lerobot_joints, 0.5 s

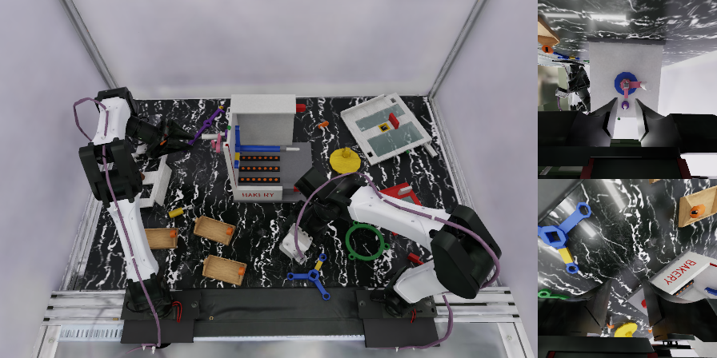R joints 46 84 53 -42 -24 -98, 188 -60 85, -8 47 -88, 55 76 35, 55. L joints 12 137 124 -93 46 -71, 428 260 155, -2 -75 -66, 100 1 -3, 32. Camera -183 11 959, 52 1 -86, 0 -100 -1
{"right_j1.pos": 45.6, "right_j2.pos": 83.6, "right_j3.pos": 52.6, "right_j4.pos": -41.5, "right_j5.pos": -23.8, "right_j6.pos": -98.0, "right_grip.pos": 64, "left_j1.pos": 12.4, "left_j2.pos": 136.6, "left_j3.pos": 123.9, "left_j4.pos": -93.0, "left_j5.pos": 46.4, "left_j6.pos": -71.3, "left_grip.pos": 38}

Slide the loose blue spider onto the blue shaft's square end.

{"right_j1.pos": 48.3, "right_j2.pos": 82.1, "right_j3.pos": 55.0, "right_j4.pos": -62.1, "right_j5.pos": -28.6, "right_j6.pos": -100.5, "right_grip.pos": 65, "left_j1.pos": 12.4, "left_j2.pos": 136.6, "left_j3.pos": 123.9, "left_j4.pos": -93.0, "left_j5.pos": 46.4, "left_j6.pos": -71.3, "left_grip.pos": 37}
